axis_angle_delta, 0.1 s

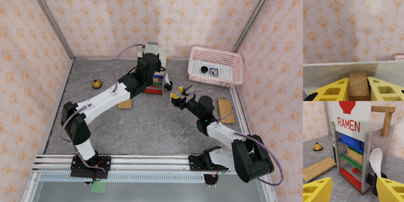R 316 -134 206, 76 65 -8, 65 -76 0, 50. L 420 -6 376, 98 -12 -15, -13 -99 -2, 18. Camera -165 -1 939, 50 -1 -86, 0 -100 1

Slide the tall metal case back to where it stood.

right position: 0.0 0.0 0.0; rotation: -0.34 0.06 -0.94 0.1; gripper: 5.0
left position: 0.3 -0.2 -0.9; rotation: -0.76 -0.27 0.59 1.4; gripper: 1.6
